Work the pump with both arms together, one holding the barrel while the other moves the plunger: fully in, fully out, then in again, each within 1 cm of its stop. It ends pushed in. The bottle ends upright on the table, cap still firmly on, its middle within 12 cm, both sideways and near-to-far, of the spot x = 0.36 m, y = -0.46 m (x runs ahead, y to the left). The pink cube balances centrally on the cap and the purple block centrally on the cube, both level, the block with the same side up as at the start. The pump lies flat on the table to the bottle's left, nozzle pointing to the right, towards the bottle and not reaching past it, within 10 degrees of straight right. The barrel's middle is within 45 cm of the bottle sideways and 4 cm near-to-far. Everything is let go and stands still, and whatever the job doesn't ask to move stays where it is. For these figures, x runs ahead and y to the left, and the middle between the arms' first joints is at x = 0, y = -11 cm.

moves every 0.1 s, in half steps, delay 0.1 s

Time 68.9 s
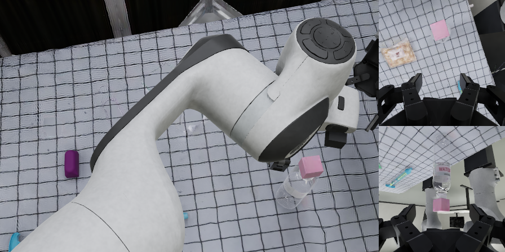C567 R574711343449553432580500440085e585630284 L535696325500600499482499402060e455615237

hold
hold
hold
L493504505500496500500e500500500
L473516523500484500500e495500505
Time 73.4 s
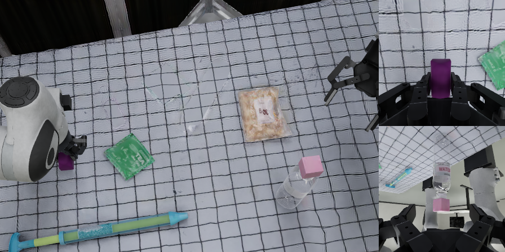C567 R574711343449553432580500440085e585630284 L423761340500600499599500510028e424624251

hold
hold
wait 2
L527488509500506498490e506498499
L599454535502520498490e529492499
L703406555502538500490e560484497
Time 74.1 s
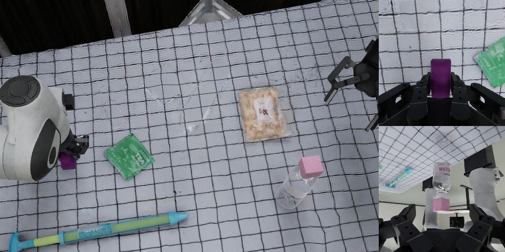C567 R574711343449553432580500440085e585630284 L428759342501600500600499506028e426623250

L797362545500552502490e587478490
L691408514498530502490e556486493
L699404481498532500490e552488485
L758380440498556498490e557488478
L738392440498538500490e557490480
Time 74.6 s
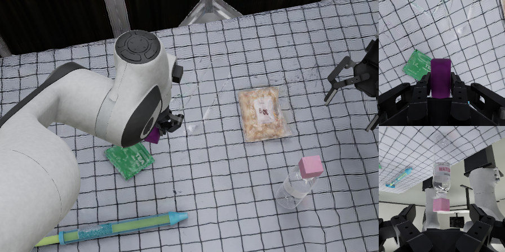C567 R574711343449553432580500440085e585630284 L498728345503600501591497459028e443619246

L710384394499534506490e558484462
L673406385496546497490e536492472
L720390341496546499490e544494472
L634416373501526506490e540490463
L521476474500506502490e506498491
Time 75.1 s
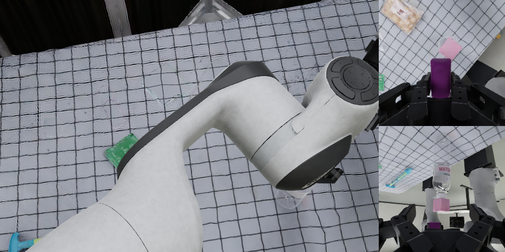C567 R574711343449553432580500440085e585630284 L550699309498600502572502430028e456616239

L483514523494500497490
L498510510
L509496494
L502494498
L495500505
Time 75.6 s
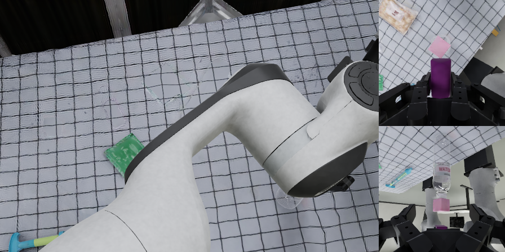C567 R574711343449553432580500440085e585630284 L548700312500600499572500430028e456616238

hold
L504500499
hold
hold
hold
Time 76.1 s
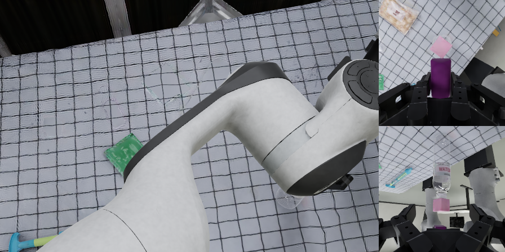C567 R574711343449553432580500440085e585630284 L547700312500600499572500430028e456616239

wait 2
L504502503
L509506508
L526518525
L539530542
L536528537
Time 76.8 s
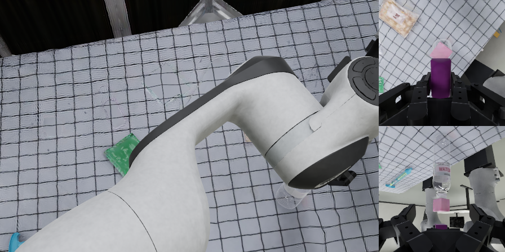C567 R574711343449553432580500440085e585630284 L551703316500600500572500430028e456618244

L520520522
L508508510
L506514503
L502522502
L499516504
